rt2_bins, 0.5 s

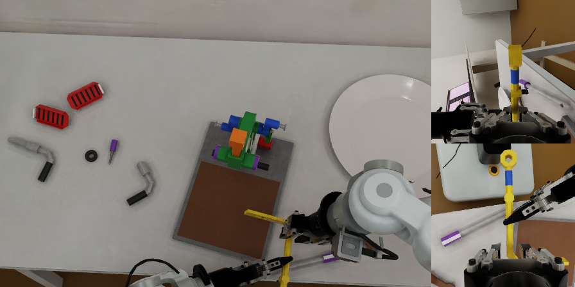R 384 -128 77, 3 31 -95, 8 95 31, 33. L 340 -123 73, 42 -86 -28, 3 32 -95, 12. Camera 113 -1 1092, 42 3 -91, 8 -100 0

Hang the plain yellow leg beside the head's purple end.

0 127 120 155 128 128 128 157 128 128 128 128 128 128 255
